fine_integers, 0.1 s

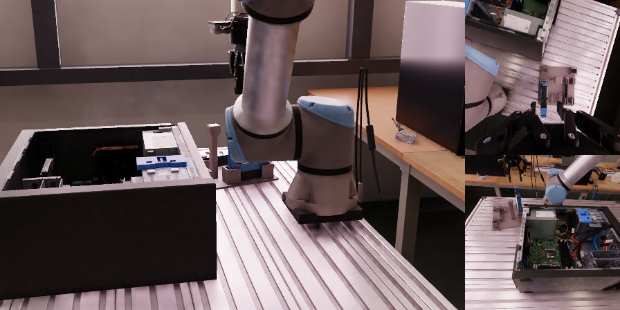R 122 -244 230, 0 1 -100, 28 -96 -1, 53. Camera 390 1136 486, -16 -95 -28, -99 17 0
12226,-24356,23024,-31039,-4458,-41,5278

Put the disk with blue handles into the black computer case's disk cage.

12075,-24366,22126,-31048,-4456,-29,3648
